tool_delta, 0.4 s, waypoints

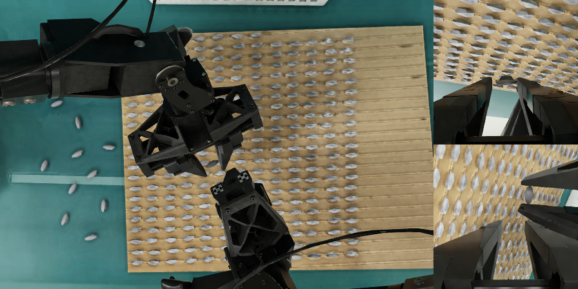R 4 596 -22, -29 73 62, -33 -69 65, 14. L -27 605 10, 19 88 -43, 92 0 40, 17. Camera 686, -3 100 5, 100 3 0

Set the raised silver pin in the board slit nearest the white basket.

R498503504499500500499 L482519497497499499496
